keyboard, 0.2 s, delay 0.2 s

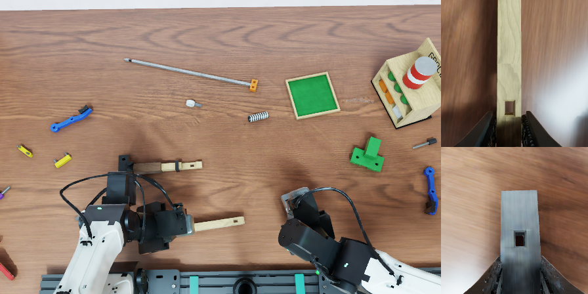R 143 871 133, -19 79 58, 94 -2 34, 24. L -138 870 102, 50 87 4, 14 -4 -99, 16. Camera 905, -3 94 33, 100 4 0

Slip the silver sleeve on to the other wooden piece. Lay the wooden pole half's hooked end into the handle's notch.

R> d4 r21 w31 k1 q10 l4 x24 L> d8 r19 w50 i9 e2 j1 x16
